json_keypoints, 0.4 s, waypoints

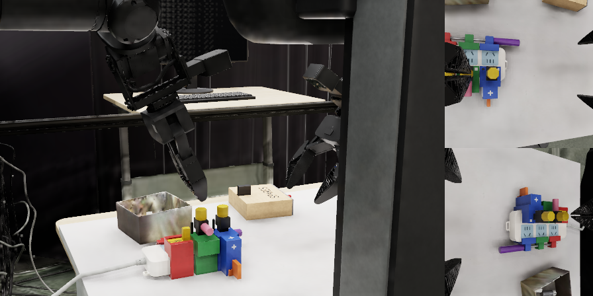R 215 -114 96, 2 61 -79, 100 -3 1, 92. L 209 80 130, -1 -40 -92, -100 3 0, 0. Camera -599 405 400, 89 -40 -21, -41 -91 0
{"right": {"points": [212.1, -187.5, 191.0, 158.5, -112.6, 95.8, 270.8, -115.6, 96.5]}, "left": {"points": [210.5, 127.3, 240.4, 198.7, 80.1, 130.3, 218.7, 79.5, 130.2]}}

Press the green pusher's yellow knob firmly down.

{"right": {"points": [211.8, -187.5, 191.3, 158.2, -112.6, 96.0, 270.5, -115.8, 96.6]}, "left": {"points": [211.0, 129.4, 240.1, 199.6, 82.0, 129.9, 219.6, 81.4, 130.0]}}
